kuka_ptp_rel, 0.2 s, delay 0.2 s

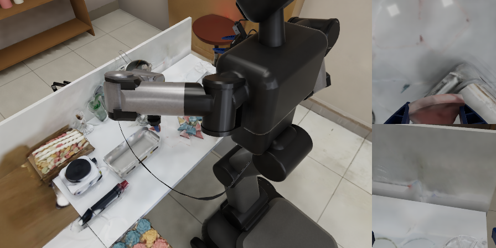R joints 11 -17 -25 -121 114 -48 47, 431 -320 256, 92 26 -30, 28 -96 3, 102. L joints -79 62 -94 -102 -97 -60 -21, 337 201 105, -5 -2 -100, -77 63 3, 40. Camera -276 610 1011, 45 -44 -77, -70 -72 0

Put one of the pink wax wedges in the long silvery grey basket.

L: PTP_REL {A1 2.57, A2 7.85, A3 0.12, A4 2.17, A5 3.45, A6 2.76, A7 -3.00}
L: GRIP(36.5)
